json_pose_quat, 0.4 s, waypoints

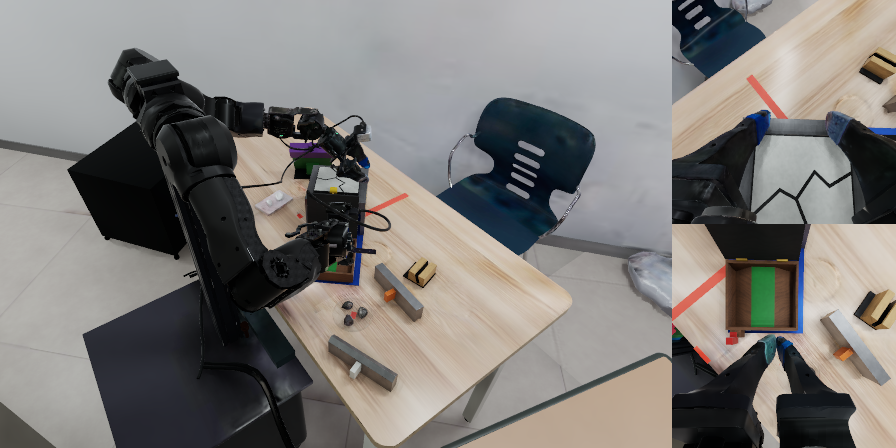R 244 -172 120, 36 45 -82, 77 -63 -1, 0. L 456 6 153, 55 -46 -70, -64 -77 0, 60. Camera -124 -718 825, 41 61 -68, 83 -56 0
{"right": {"position": [0.244, -0.172, 0.120], "rotation": [0.132, -0.862, -0.407, -0.273], "gripper": 0.000}, "left": {"position": [0.456, 0.006, 0.153], "rotation": [0.134, 0.866, -0.314, 0.366], "gripper": 0.060}}

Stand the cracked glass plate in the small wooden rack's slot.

{"right": {"position": [0.243, -0.172, 0.120], "rotation": [0.131, -0.861, -0.408, -0.273]}, "left": {"position": [0.443, 0.015, 0.138], "rotation": [0.109, 0.888, -0.327, 0.304]}}
